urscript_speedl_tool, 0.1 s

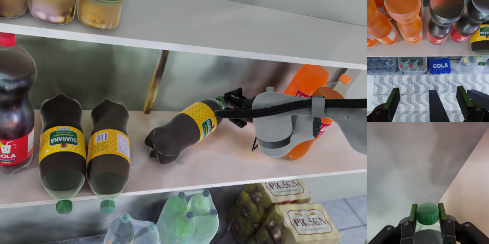R 342 633 877, -53 51 67, 48 84 -26, 32. L -306 318 255, -15 89 44, 94 -1 34, 85. Camera 718, 21 64 74, 95 -31 0

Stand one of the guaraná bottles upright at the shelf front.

speedl(in_tool([0.001, -0.004, -0.003, 0.00, 0.00, 0.00]), a=5) # right
rq_move(255) # right
speedl(in_tool([0.000, 0.000, 0.000, 0.00, 0.00, 0.00]), a=5) # left
rq_move(2) # left
